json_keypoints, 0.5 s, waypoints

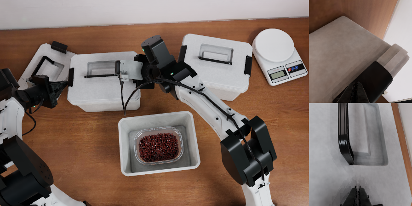R 458 129 161, 34 69 -64, 91 -6 42, 0. L 443 352 128, 60 -55 -58, 71 4 70, 0. Camera 82 26 913, 33 3 -94, -3 -100 -4
{"right": {"points": [416.5, 46.1, 237.5, 448.5, 129.3, 156.6, 466.6, 128.0, 164.9]}, "left": {"points": [371.1, 418.0, 197.4, 450.3, 352.2, 135.0, 436.1, 351.5, 120.9]}}

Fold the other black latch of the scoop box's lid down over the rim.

{"right": {"points": [417.6, 51.5, 232.3, 448.4, 133.4, 149.5, 466.7, 132.2, 157.5]}, "left": {"points": [372.8, 408.0, 194.5, 450.0, 340.8, 131.0, 435.4, 340.0, 117.3]}}
